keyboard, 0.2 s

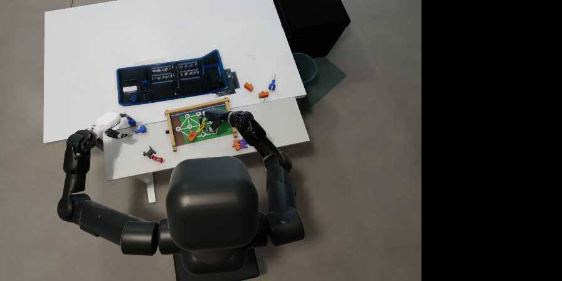R -46 1063 415, -64 63 -43, -61 -8 78, 15, tips -33 90 167, -36 131 177, -33 94 115, -52 95 113, -70 99 108. L -365 1001 389, 52 85 1, 23 -15 96, 62, tips 3 80 166, 5 159 179, 14 99 112, 32 102 111, 50 107 111. Camera 1151, -1 95 31, 100 1 0

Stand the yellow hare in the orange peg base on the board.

R> a28 f11 s11 q4 x15 L> z6
